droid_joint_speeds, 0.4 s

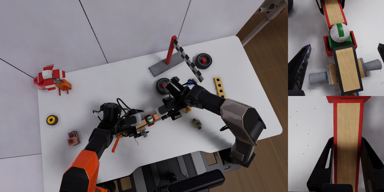R joints 36 118 -90 44 27 -61, 279 -32 60, -10 51 -86, 98 18 0, 31. L joints -27 103 -53 5 -48 51, 262 64 89, -2 -83 -56, -100 2 0, 92. Camera 177 86 823, 27 -7 -96, -26 -97 0

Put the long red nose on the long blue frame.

[0.02, -0.02, 0.23, -0.29, 0.00, 0.07, 1.00, 0.00, 0.00, 0.00, 0.00, 0.00, 0.00, 0.00]
